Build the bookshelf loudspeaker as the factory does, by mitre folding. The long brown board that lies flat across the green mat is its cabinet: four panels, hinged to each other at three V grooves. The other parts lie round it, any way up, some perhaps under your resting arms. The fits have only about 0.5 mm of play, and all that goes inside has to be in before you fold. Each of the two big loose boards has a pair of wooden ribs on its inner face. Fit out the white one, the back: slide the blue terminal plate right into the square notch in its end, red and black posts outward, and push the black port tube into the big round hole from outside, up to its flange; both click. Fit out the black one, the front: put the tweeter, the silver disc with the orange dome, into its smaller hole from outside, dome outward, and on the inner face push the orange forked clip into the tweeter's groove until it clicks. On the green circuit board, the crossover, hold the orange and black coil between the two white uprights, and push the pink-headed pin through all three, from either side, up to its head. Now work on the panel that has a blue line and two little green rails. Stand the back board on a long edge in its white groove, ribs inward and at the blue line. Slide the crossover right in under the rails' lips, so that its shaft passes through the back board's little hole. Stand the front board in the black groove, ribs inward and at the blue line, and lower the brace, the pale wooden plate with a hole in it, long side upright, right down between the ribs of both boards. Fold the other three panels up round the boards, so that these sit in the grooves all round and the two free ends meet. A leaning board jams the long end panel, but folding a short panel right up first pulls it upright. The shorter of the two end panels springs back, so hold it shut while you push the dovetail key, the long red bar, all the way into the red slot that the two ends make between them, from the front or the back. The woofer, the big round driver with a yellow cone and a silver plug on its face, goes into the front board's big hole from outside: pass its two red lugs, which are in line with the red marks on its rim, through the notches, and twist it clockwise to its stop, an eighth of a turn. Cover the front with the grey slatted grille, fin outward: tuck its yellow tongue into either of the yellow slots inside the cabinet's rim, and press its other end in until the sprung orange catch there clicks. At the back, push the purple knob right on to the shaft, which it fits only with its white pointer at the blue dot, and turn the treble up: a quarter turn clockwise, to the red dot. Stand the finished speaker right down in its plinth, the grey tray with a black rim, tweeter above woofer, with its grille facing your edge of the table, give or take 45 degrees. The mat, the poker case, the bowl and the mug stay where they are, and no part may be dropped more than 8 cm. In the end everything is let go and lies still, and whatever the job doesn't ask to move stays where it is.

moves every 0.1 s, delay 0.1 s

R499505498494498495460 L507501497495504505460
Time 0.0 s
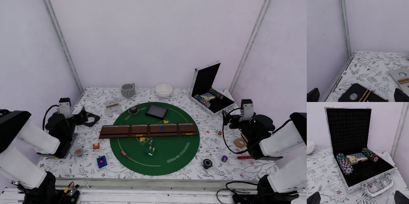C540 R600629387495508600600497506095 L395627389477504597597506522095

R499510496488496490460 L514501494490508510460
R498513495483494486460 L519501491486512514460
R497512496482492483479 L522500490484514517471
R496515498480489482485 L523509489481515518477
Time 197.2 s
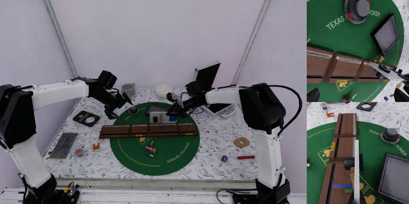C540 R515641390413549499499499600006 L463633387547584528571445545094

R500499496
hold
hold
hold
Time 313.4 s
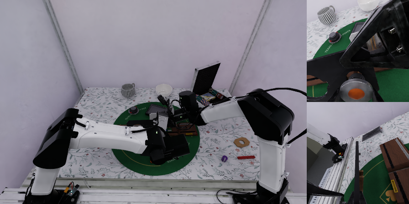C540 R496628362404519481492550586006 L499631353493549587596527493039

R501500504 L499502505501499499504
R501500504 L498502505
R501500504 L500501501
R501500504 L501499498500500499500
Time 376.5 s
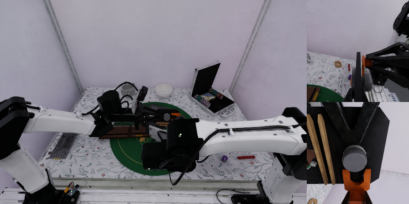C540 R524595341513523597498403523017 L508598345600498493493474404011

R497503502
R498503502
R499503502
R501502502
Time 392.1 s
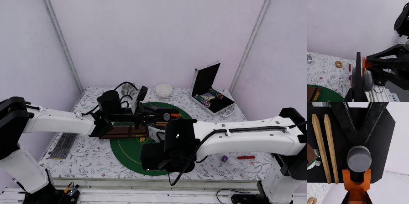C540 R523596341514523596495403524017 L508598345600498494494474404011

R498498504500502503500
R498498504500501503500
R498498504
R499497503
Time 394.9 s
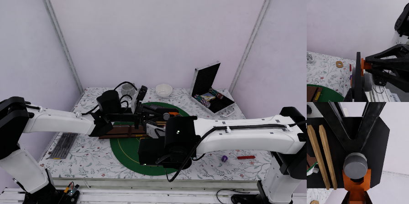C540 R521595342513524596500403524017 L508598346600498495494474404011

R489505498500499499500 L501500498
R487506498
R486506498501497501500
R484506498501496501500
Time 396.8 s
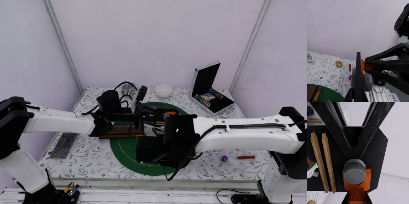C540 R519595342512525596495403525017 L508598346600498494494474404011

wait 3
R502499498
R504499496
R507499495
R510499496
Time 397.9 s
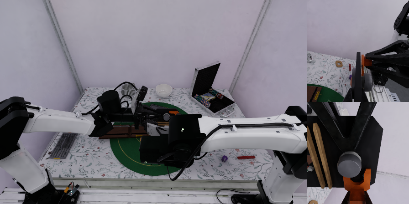C540 R522594342512525596498403525017 L508598346600498494494474404011

R505501495
R502501496
R501501496
R501501496
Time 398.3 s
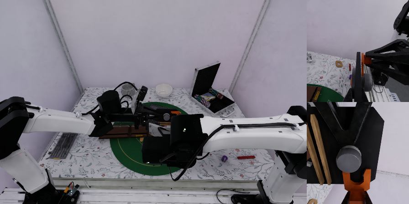C540 R523594342512525596497403525017 L508598346600498494494474404011

R501501496
R501501496
R501501498
hold
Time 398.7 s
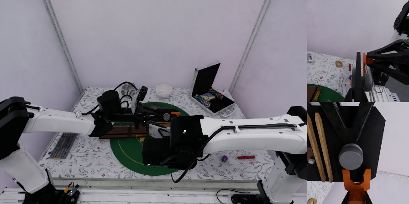C540 R524594341512525596496403525017 L508598346600498494494474404011

hold
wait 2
R499503502500501502500
R498506503500503505500
R498506503500503505500
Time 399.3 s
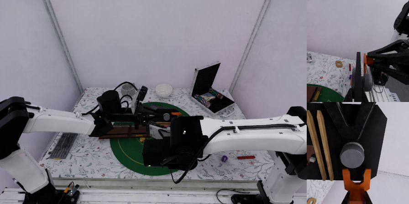C540 R524594341512525596496403525017 L508598346600498494494474404011

R496506504500503504500
R494506505
R494506504
R493506504
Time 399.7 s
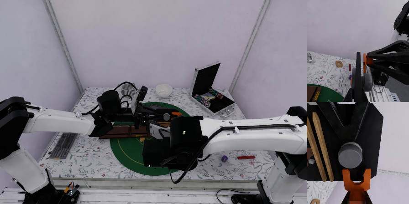C540 R524594341512524596500403525017 L508598346600498494494474404011

R494504504
R495503504
R495502504
R495502504
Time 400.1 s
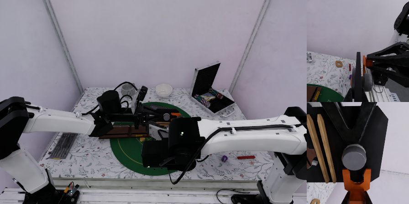C540 R523595341513524596500403525017 L508598346600498494494474404011

R495502503
R497502502
R499501502
hold
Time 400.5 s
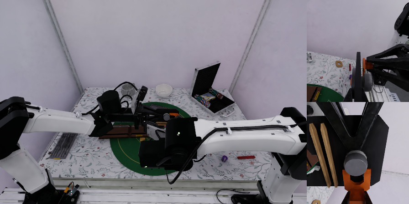C540 R522596341513524596500403525017 L508598346600498494494474404011

hold
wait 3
R498501501
R496501501
R495501502
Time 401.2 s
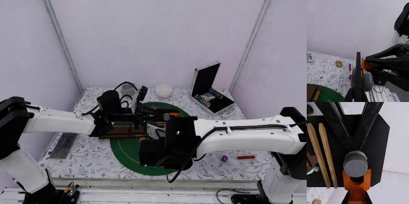C540 R522596342513525596500403525017 L508598346600498494494474404011

R494501502
R494501501
R494501501
R494501500
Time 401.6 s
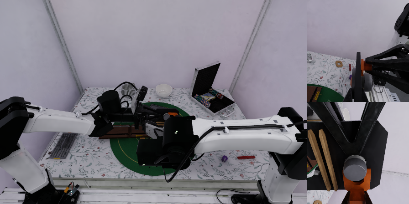C540 R521596342513525596501403525017 L508598346600498494494474404011

R493501499
R491501499501498500500
R490502499
R490502499501497502500
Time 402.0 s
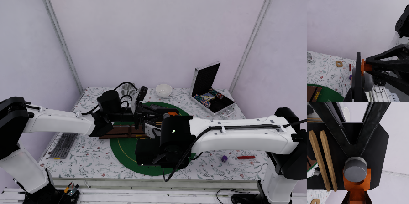C540 R520595342514525596498403526017 L508598346600498494494474404011

R491502499501498503500
R491502500501498503500
R492502499501498504500
R492502499501498504500
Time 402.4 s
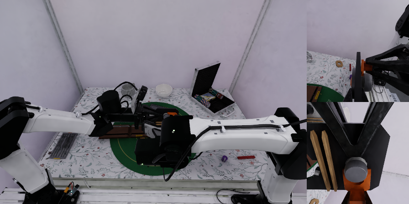C540 R520595342514525596497403526017 L508598346600498495494473404011

R492502499501499504500
R493502499501499504500
R494501498501499504500 L501499498
R493501498501499504500 L501499498
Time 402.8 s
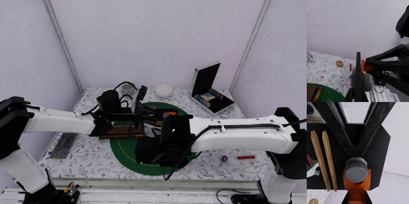C540 R520596343514525596496403526017 L508598347600498495495473404011

R497501498501498504500 L501499498
R500501498501498504500 L501499498
R503500497501497504500 L501499498
R508498497501497502500 L501499498
R509497497 L501499498
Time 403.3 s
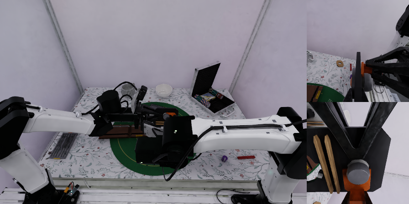C540 R519597343512525596501403525017 L508598347600498495495473404011

R510496497501497498500 L501499498
R510496498501497498500
R509496498501498498500
R507495499501499497500
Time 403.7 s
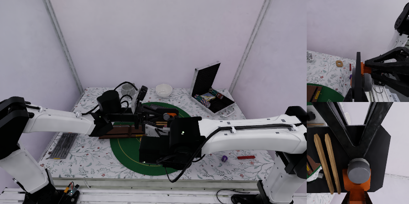C540 R520597342509525596501403525017 L508598346600498495494473404011

R505495499501500497500
R506495499501500497500
R506495499501500497500
R506495499501500497500
R506495499501500497500
R505495499
R505495499
R504496499
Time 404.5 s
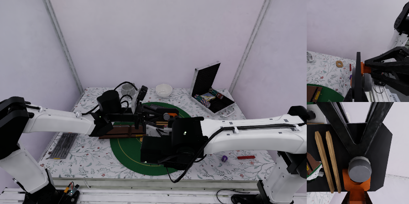C540 R521597342509525596500403525017 L508598346600498495494474404011

R503496500
R502496500
R501496500
R500496500
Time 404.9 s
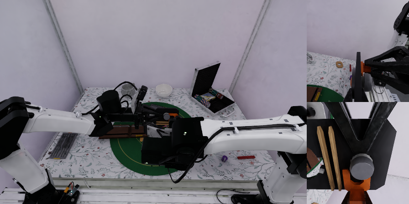C540 R521597342510525596498403525017 L508597346600497495494474404011

R500497500
R500497501
R500497500
R500497501
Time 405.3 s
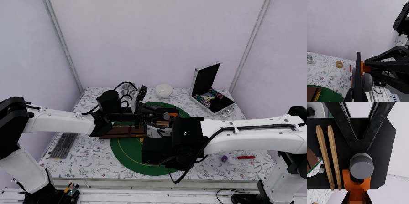C540 R522596342510525596498403525017 L508597346600497495494474404011

hold
L499502501
L499502501
L499502501
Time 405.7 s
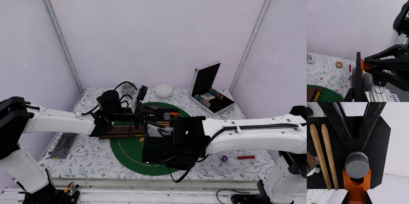C540 R522595342510524597499403524017 L508597346600497494494474404011

L499502501
L499502501
hold
R498501500
R498500499
R497500499
R497501499
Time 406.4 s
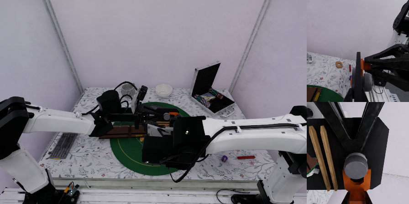C540 R522595342509524597501403524017 L508597346600497494493474404011

R497503499
R498505499
R498505499
R498505499
R498505499
R498505499
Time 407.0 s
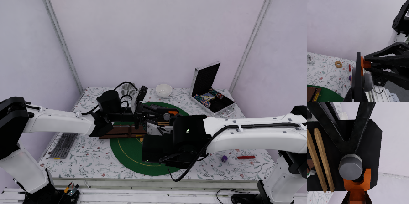C540 R521594342509524597501403524017 L508597346600497494493474404011

R498505499
R498505499
R499504499
R500502499
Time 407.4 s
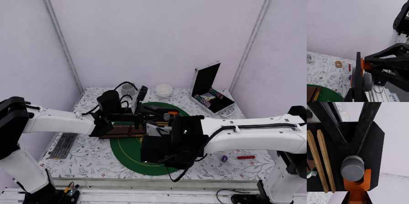C540 R521595342510524597500403524017 L508598346600498494494474404011

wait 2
R499501499
R498502499
R497502499
R495502499
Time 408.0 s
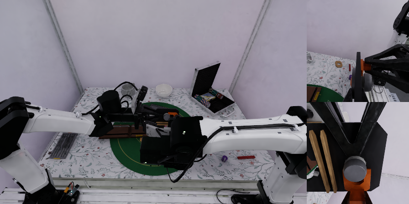C540 R521596342510524597499403524017 L508598346600498494494474404011

R495500499
R494499500
R495499500
R495499500
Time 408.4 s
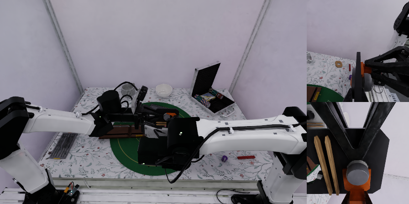C540 R519596342510524597499403524017 L508598346600498494494474404011

R497500500
R498500500
hold
hold
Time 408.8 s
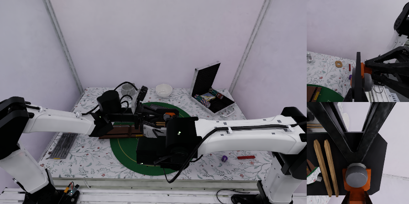C540 R519596342510524597499403524017 L508598346600498494494474404011

R495501499 L501499499
R491501498499499501500 L502500498
R491501498 L502500498
R491501498499499502500 L502500499500501500490
R490502498 L502500498
